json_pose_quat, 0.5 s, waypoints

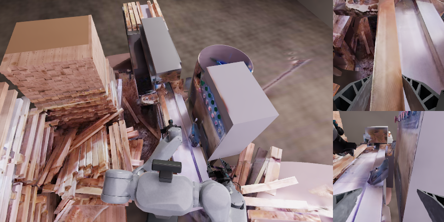R 250 -285 134, 92 29 -26, 30 -95 -2, 78. L 488 14 66, 64 20 -74, 30 -95 0, 40. Camera -128 -1 1227, 54 3 -84, 10 -99 2
{"right": {"position": [0.250, -0.285, 0.134], "rotation": [0.098, -0.787, -0.115, -0.599], "gripper": 0.078}, "left": {"position": [0.488, 0.014, 0.066], "rotation": [0.055, -0.921, -0.142, -0.358], "gripper": 0.040}}

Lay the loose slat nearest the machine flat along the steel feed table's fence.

{"left": {"position": [0.538, -0.038, 0.054], "rotation": [0.053, -0.920, -0.141, -0.361], "gripper": 0.000}}
